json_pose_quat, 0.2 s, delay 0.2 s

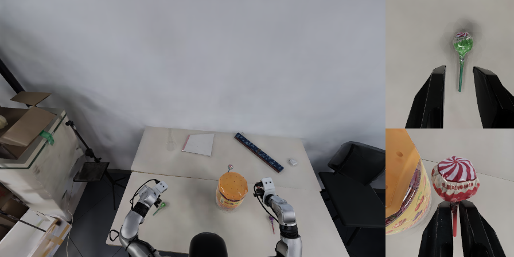R 366 -265 205, 71 17 -68, 23 -97 -1, 4. L 324 242 92, 22 -22 -95, -67 -74 2, 21. Camera -57 64 1064, 69 2 -72, 6 -100 3
{"right": {"position": [0.366, -0.265, 0.205], "rotation": [0.050, -0.911, -0.105, -0.394], "gripper": 0.004}, "left": {"position": [0.324, 0.242, 0.092], "rotation": [0.065, 0.922, -0.352, 0.146], "gripper": 0.021}}

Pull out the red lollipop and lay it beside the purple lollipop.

{"right": {"position": [0.343, -0.295, 0.156], "rotation": [0.023, -0.951, -0.076, -0.298], "gripper": 0.000}, "left": {"rotation": [0.064, 0.922, -0.352, 0.146]}}
